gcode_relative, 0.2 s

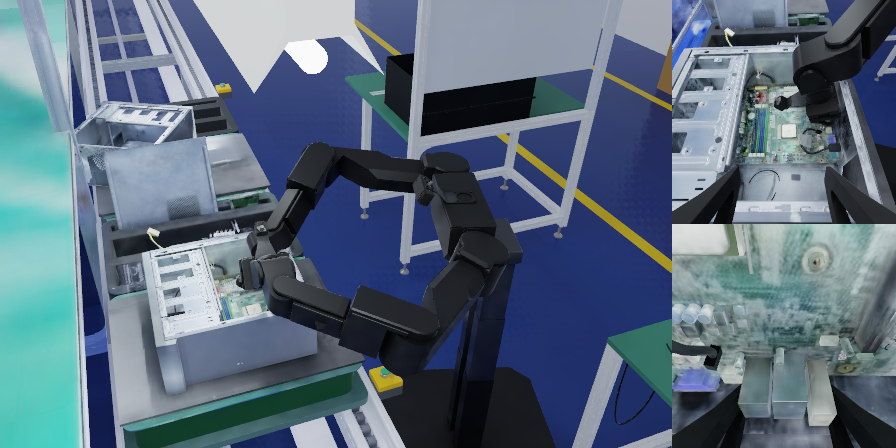R 570 8 46, -35 -10 -93, 28 -96 -1, 53. L 613 230 286, 27 -79 -56, -96 -29 -5, 59. Base. Camera 488 1358 1177, -3 -82 -56, -100 4 0

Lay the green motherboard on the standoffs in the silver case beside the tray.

T1 G91 G1 X1.5 Y2.5 Z-2.8 A-0.1 B-0.1 C0.3 S11.5
T2 G91 G1 X0.0 Y0.0 Z0.0 A0.0 B0.0 C0.0 S60.1
